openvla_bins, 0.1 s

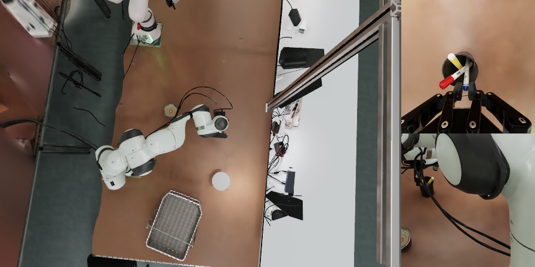R 117 -85 1431, 1 -4 100, -100 -6 1, 13. Camera 1531, 0 -10 -100

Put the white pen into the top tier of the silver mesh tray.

129 120 111 128 128 128 0
